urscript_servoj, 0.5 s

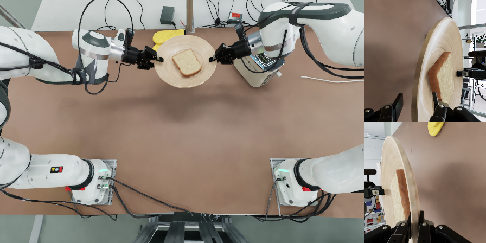R joints 14 13 12 -120 78 130 -30, 515 -99 259, 0 85 -52, -1 -52 -85, 12. L joints 3 9 -24 -128 -80 130 35, 509 156 254, 6 -86 -50, 4 -50 86, 48. Camera -23 27 935, 32 3 -95, 0 -100 -3
servoj([0.2523, 0.2248, 0.2121, -2.0915, 1.3578, 2.2694, -0.5246]) # right
rq_move(220) # right
servoj([0.0533, 0.1514, -0.4156, -2.2259, -1.3977, 2.2752, 0.6156]) # left
rq_move(116) # left

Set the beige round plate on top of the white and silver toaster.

servoj([0.2443, 0.2331, 0.2066, -2.0847, 1.3587, 2.2575, -0.5319]) # right
rq_move(254) # right
servoj([0.0848, 0.0889, -0.3782, -2.2585, -1.3601, 2.2070, 0.5923]) # left
